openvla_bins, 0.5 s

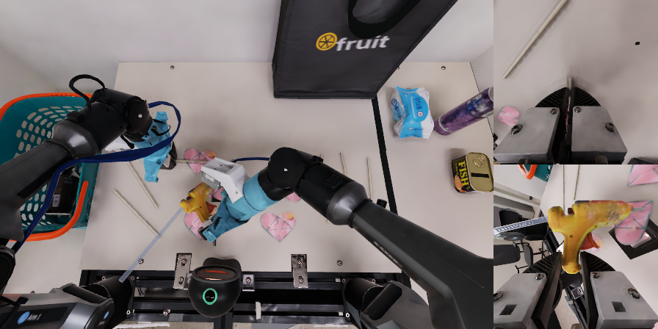R -76 129 484, -61 50 62, 48 -39 79, 32. L -199 -14 593, 1 31 95, 5 -95 30, 3. Camera 585, -1 -28 -96

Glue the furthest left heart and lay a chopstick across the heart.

128 128 128 128 128 128 0 129 129 135 128 127 127 0
